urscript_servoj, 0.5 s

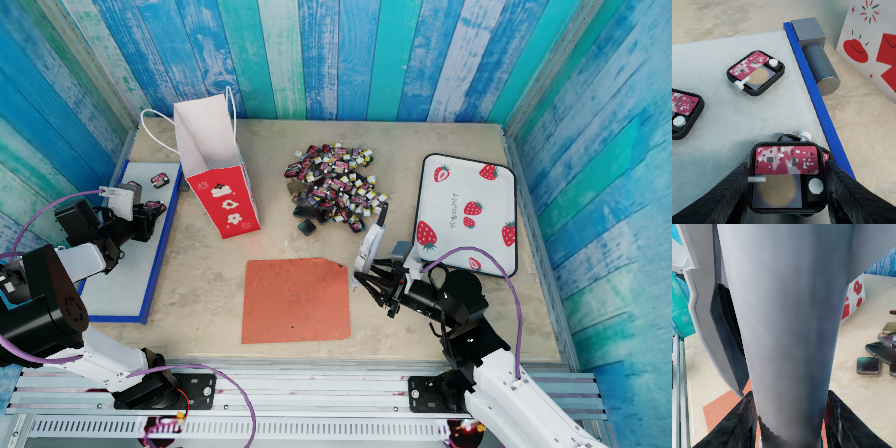R joints 25 41 11 23 -37 9, 205 -100 193, 47 88 -10, 85 -48 -23, 32. L joints 28 98 41 19 34 23, 404 419 65, 84 -18 -52, -20 -98 1, 40. Camera -45 -38 839, 47 -1 -88, 1 -100 2
servoj([0.4335, 0.7218, 0.1976, 0.3975, -0.6423, 0.1516]) # right
rq_move(165) # right
servoj([0.4968, 1.7128, 0.7198, 0.3255, 0.5922, 0.4064]) # left
rq_move(142) # left

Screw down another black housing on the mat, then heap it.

rq_move(255) # right
servoj([0.4938, 1.5489, 0.7844, 0.0376, 0.5896, 0.4033]) # left
rq_move(147) # left
